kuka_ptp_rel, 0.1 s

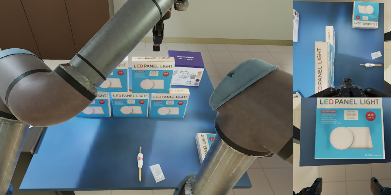R joints 37 -87 124 -122 -85 40, 368 -537 88, 0 13 -99, 100 -5 0, 87. L joints 43 -56 27 -60 -92 224, 554 -102 447, -4 1 -100, -100 0 4, 0. Camera -116 -31 837, 72 -5 -69, -3 -100 4

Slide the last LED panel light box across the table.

R: PTP_REL {A1 -0.03, A2 0.07, A3 0.08, A4 -0.11, A5 0.04, A6 0.00}
R: GRIP(87.2)
